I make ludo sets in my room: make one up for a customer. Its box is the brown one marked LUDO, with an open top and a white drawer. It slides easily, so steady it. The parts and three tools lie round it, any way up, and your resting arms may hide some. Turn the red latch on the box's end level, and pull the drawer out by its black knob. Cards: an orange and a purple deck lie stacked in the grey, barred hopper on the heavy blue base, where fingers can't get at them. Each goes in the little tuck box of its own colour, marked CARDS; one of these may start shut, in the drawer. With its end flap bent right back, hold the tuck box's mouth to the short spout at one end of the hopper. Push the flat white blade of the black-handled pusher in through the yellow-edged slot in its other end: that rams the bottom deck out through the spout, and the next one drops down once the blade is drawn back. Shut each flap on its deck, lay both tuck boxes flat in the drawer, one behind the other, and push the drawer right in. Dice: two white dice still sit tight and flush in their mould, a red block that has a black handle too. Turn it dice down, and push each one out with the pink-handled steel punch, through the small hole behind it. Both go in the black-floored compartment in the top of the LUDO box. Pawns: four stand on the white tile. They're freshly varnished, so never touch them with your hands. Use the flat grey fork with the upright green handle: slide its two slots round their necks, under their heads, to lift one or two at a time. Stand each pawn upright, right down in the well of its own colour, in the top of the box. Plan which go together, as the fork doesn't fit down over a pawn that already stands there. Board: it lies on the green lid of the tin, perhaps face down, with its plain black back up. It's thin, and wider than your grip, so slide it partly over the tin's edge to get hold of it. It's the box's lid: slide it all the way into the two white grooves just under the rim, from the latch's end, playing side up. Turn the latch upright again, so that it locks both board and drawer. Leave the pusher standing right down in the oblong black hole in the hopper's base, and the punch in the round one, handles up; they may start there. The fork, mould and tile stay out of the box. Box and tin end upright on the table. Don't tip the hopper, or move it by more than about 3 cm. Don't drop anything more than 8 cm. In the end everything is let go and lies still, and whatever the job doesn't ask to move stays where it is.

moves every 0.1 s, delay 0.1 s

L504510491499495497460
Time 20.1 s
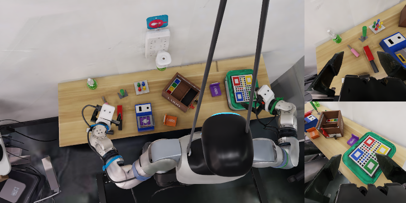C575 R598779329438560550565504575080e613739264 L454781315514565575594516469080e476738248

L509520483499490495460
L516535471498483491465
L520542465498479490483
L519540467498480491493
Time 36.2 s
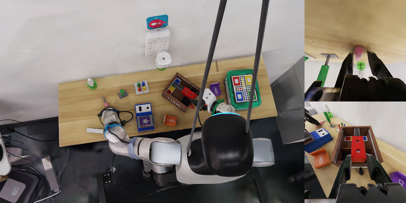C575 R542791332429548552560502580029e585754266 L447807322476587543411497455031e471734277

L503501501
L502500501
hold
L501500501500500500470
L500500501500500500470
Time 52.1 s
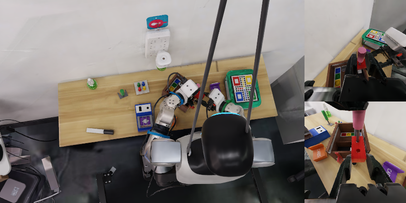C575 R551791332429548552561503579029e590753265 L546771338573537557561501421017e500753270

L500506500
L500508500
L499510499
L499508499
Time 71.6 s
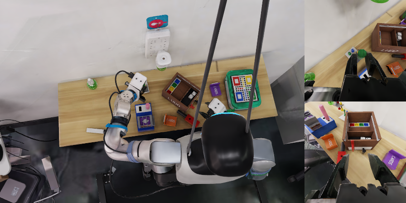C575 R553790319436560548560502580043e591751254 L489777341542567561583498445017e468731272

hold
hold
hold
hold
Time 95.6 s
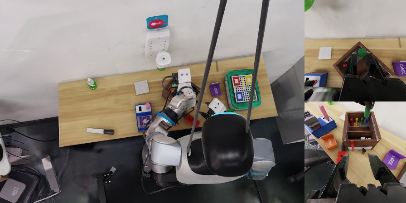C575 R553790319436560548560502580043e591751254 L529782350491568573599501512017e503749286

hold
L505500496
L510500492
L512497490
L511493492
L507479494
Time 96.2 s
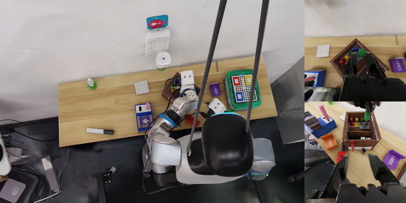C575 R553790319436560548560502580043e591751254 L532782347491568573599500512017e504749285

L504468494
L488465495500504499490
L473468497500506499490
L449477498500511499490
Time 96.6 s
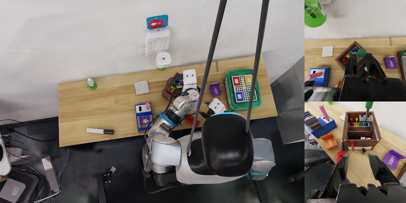C575 R553790319436560548560502580043e591751254 L528771345492567574600502509017e498747284

L436485498500515498490
L427503498500517499490
L434515500501517496490
L440526502501515497490
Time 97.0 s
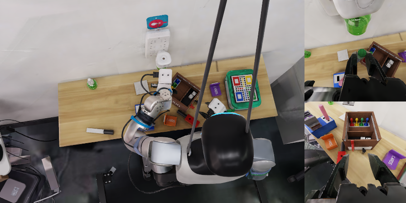C575 R553790319436560548560502580043e591751254 L505773343508569571599500488017e480741279

L439528507503512498490
L456528510503507500490
L469529510503504501490
L483526511
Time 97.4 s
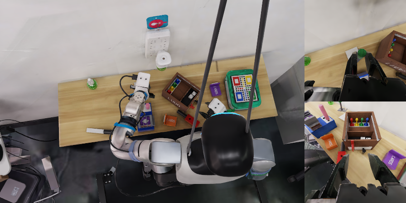C575 R553790319436560548560502580043e591751254 L491783345517568571597498478017e473737274

L487523512
L490518508
L490515504
L491507502
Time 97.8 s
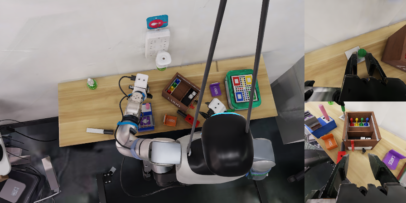C575 R553790319436560548560502580043e591751254 L489792347519567571597498476017e476740277

L492501503
L492501500
L493501500
L493500500
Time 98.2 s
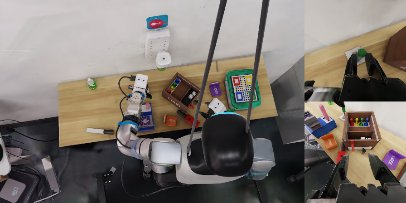C575 R553790319436560548560502580043e591751254 L489792348519566572597499476017e477741277

L493500500
L493500500
L494500500
L496500500
L497500499
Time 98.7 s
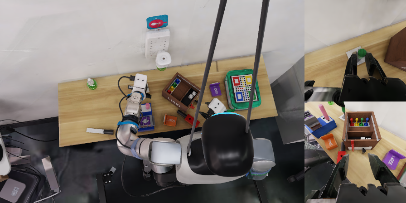C575 R553790319436560548560502580043e591751254 L488792348518567572597499476017e477740277

L498500499
hold
hold
hold
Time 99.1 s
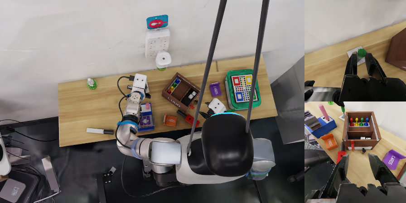C575 R553790319436560548560502580043e591751254 L487792348517567572597500477017e477740277

hold
L500500500500500500518
L501500500500500500518
L501500501500500500515
L501498502
L501498502
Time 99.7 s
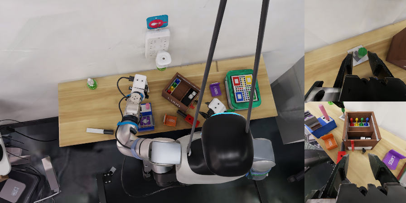C575 R553790319436560548560502580043e591751254 L487793347517568572597500477033e477740277

L502498502
L502499502
L501499502
hold
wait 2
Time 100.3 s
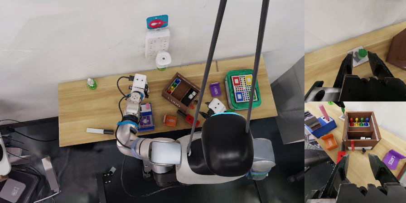C575 R553790319436560548560502580043e591751254 L487793348517567572597500477034e476740276

hold
L500492495
L498483489
L499476486
L497474487
L500482492
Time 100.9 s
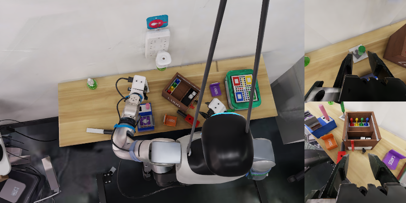C575 R553790319436560548560502580043e591751254 L486788344517567572597501477034e473738274

L499490497
L499497500
L497499499
L497499499
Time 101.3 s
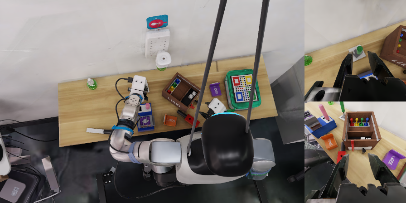C575 R553790319436560548560502580043e591751254 L487784343518567572597500477034e472736272

L497499499
L498500499
hold
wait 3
R496497499500500500460 L514498494499505500467
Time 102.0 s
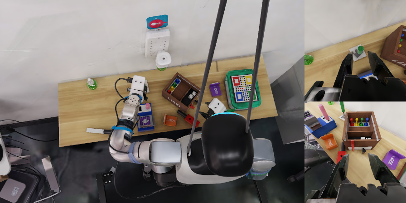C575 R553790319436560548560502580043e591751254 L486784343517567572597500477034e471736271

R493494498500500499460 L529496488499510500467
R487494495499500498471 L552494479498518501480
R483496493498500497492 L567494472497522501500
R483504493498500496500 L575493468497525501500
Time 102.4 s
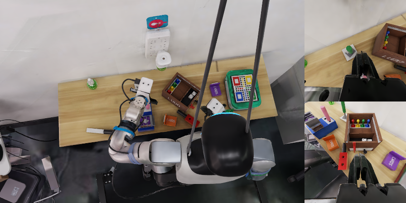C575 R550788318437562547560501580000e590751254 L500782337528568567592500461000e472736271

R485511493498500496500 L576494466497526501500
R489514494498500497500 L561506474498521501500
R490514495 L542519480498515501500
R494508497 L519518489499507501500
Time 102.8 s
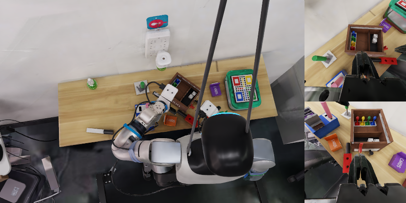C575 R546791316439565546561501579000e588752254 L520782329542570558581499441000e473738273

R496503499 L509509495500504501500
R498500500 L504502499
R498500500 L504502499
R498500500 L503501499
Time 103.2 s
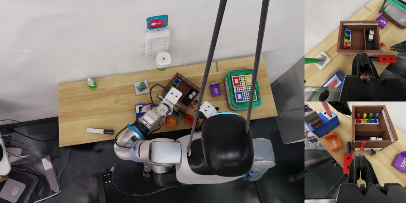C575 R545793316440565546561501579000e587752254 L522785327544571555579500438000e475740273

R498500500 L504501499
R498500500 L503500500
L502500500
hold
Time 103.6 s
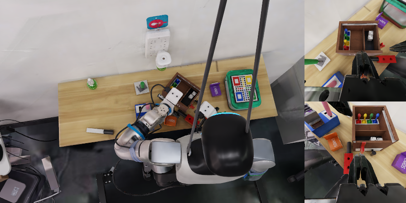C575 R545793316439565545561501580000e587752254 L523785327544571555578500438000e475740273

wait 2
L502505501
L503510502
R495503503 L503511502
R489506506 L501511501
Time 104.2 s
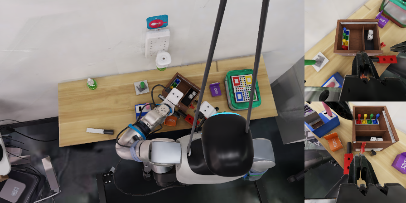C575 R544793316439565546561501580000e586752255 L524788327544571555578500438000e477741273

R488508507 L501510501
R491508507 L501510500
R498504507 L499508499
R503500508 L498508496
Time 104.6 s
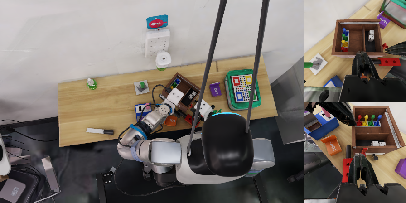C575 R541795319439565546561500580000e584753257 L525789329545569557578500437000e478742274

R504499505 L497508495497500502500
R506501505 L497507494496500502500
R507502505 L496507494496500502500
R507502506 L496507494497500501500
